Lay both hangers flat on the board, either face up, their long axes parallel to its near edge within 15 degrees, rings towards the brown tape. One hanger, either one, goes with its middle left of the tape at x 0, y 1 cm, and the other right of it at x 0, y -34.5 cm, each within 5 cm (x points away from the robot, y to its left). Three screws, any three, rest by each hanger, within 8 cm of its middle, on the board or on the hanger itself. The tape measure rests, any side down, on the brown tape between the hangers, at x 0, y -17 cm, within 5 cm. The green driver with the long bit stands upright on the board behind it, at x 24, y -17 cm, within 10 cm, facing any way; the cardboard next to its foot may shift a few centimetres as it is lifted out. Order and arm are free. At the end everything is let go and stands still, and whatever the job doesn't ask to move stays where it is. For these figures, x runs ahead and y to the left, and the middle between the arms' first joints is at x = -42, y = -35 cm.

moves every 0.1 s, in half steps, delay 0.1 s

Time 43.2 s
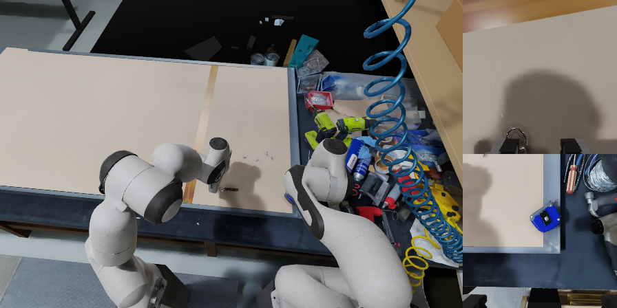C557 R576726355498600499600502491080e567641240 L491776399500600501539499592029e448650323

L504528688497590500500
L511536682496588501500
L518538671497584500500
L521536630497562500500
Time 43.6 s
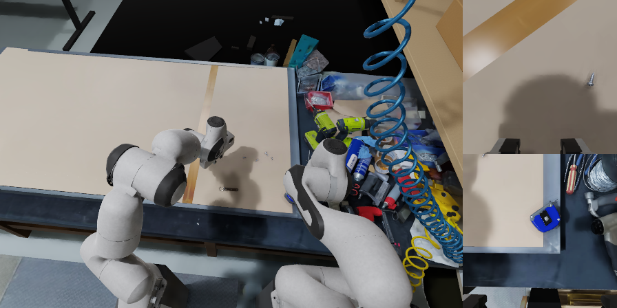C557 R576726355498600499600502491080e567641240 L488775424499600501575500567029e448657334

L523532593496544498500
L522528553496526498500
L521522529497516497500
L518518516497510497500
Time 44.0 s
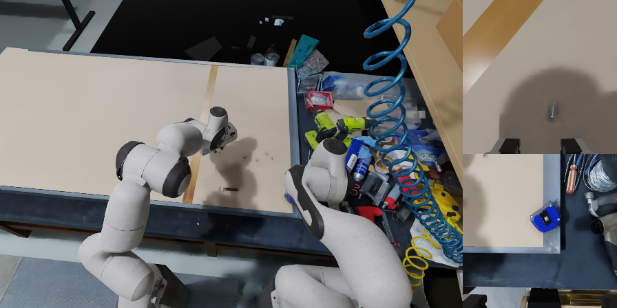C557 R576726355498600499600502491080e567641240 L489778435498600501584501554029e449664341

L512516510496508496500
L509516510496506496500
L508516512496506496500
L508516512499504496500
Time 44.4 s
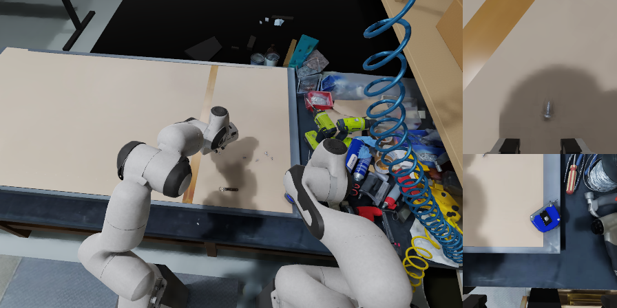C557 R576726355498600499600502491080e567641240 L490778435498600500585501552029e449665342

L505514509
L505508506
L504502502
L504498499
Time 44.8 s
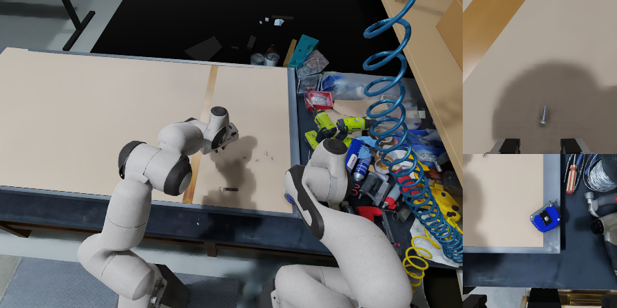C557 R576726355498600499600502491080e567641240 L491780436499600500586501551029e449667344

L503496497
L500496497
L500496497
L500496497
L500496497
L500498497
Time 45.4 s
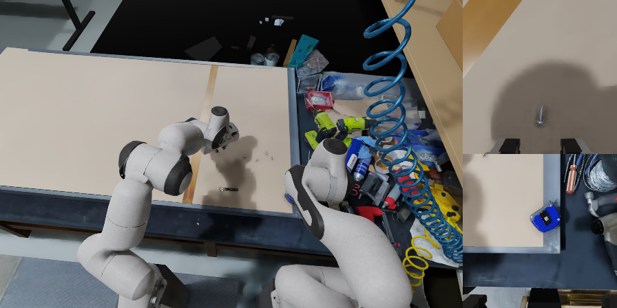C557 R576726355498600499600502491080e567641240 L491780436500600500586500551029e449667344

L499498496
L499498496
L499498496
L499498496
L497498497
L497498497
L497498497
L496498496
L494508500499506501500
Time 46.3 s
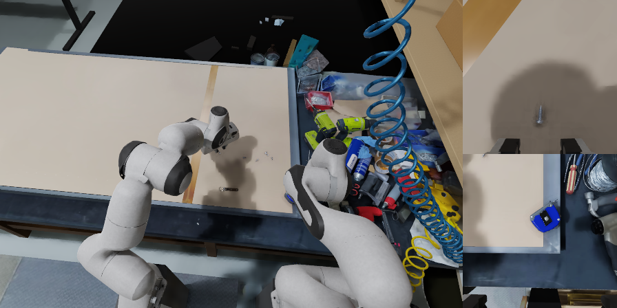C557 R576726355498600499600502491080e567641240 L491780436500600500586500551029e449667344

L493518504499512501500
L494532511500516500500
L495542515500516500500
L496546520500514500500
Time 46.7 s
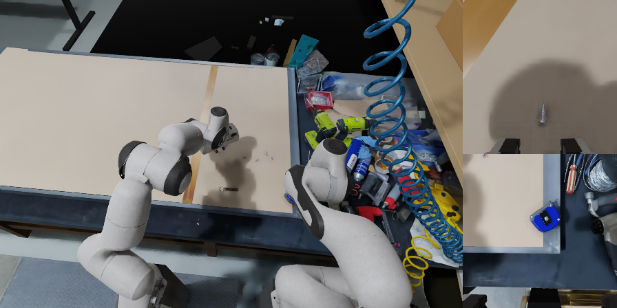C557 R576726355498600499600502491080e567641240 L490782436500600500590500544029e449668345

L498548518500508500500
L502544517
L505538517
L508532517
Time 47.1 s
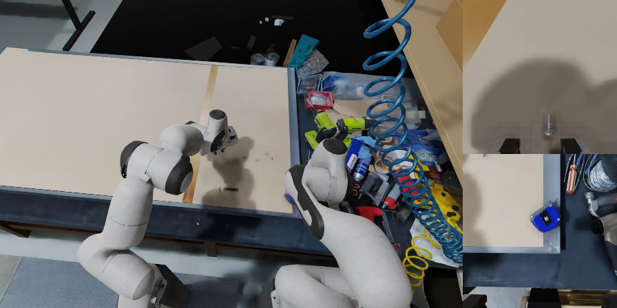C557 R576726355498600499600502491080e567641240 L489786436499600500591501542029e449669346

L508528517
L509526519
L508522517
L508520517
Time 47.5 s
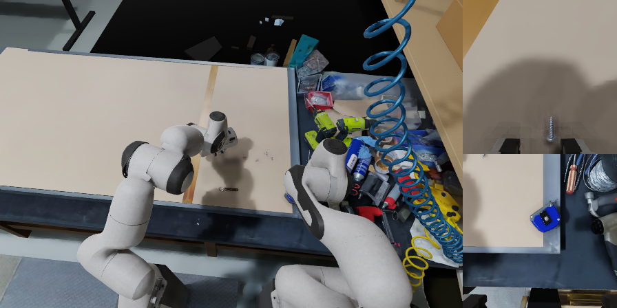C557 R576726355498600499600502491080e567641240 L489788436499600500591501542029e449670346

L508518517
L506516516
L506516516500500500496
L506514516
L505512514500500500495
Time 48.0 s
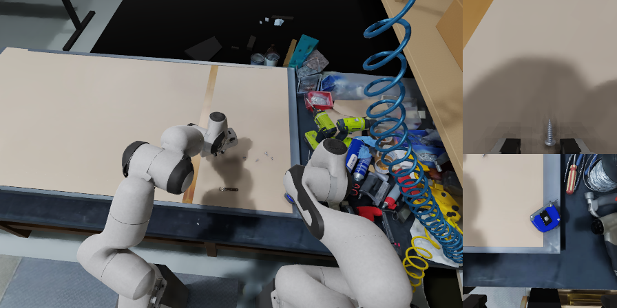C557 R576726355498600499600502491080e567641240 L489789437500600500591500542021e449672347

L504506510
L500502506500502500495
L499496501499502501495
L496498498500502503495
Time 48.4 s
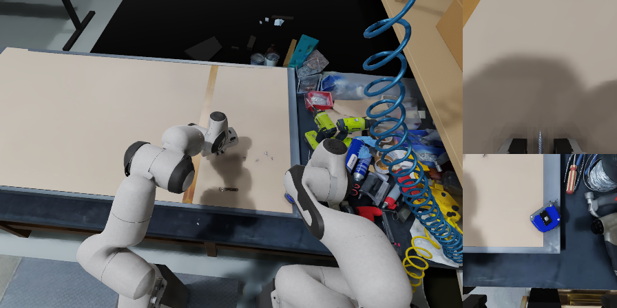C557 R576726355498600499600502491080e567641240 L490790438501600500591499542014e449673349

L496498496
L496498496500500503495
L497498497
L497498497499500501495
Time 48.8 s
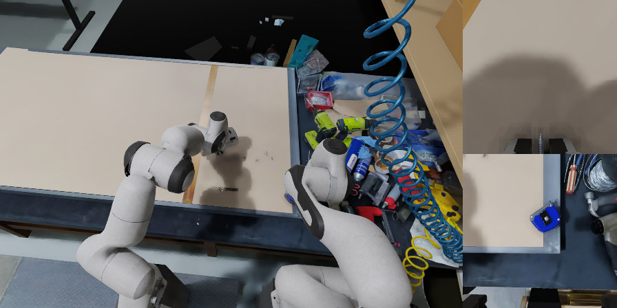C557 R576726355498600499600502491080e567641240 L490790438500600500591500542009e449674349

L497498497500500500495
L497498497500500500495
L499498499500498500495
L499498499500498500495
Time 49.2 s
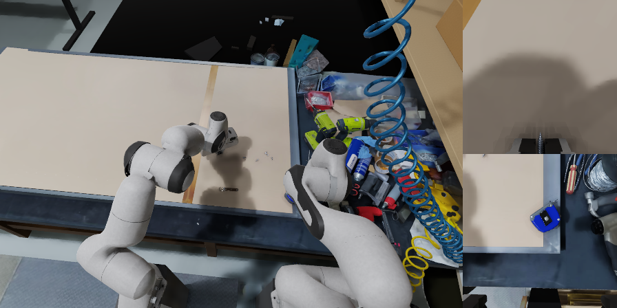C557 R576726355498600499600502491080e567641240 L490790438500600500591500541007e449674349

L499498499500498500509
hold
hold
hold
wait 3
